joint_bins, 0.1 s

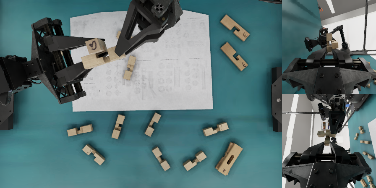R joints -33 18 4 94 79 -22, 79 39 313, -72 69 0, 0 -1 -100, 19. L joints 10 -9 61 -5 -70 12, 84 84 291, 25 -92 31, -94 -30 -15, 18. Camera -4 6 698, 2 0 -100, 1 -100 0

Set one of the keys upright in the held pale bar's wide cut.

128 128 128 127 128 128 0 128 129 128 128 127 128 0
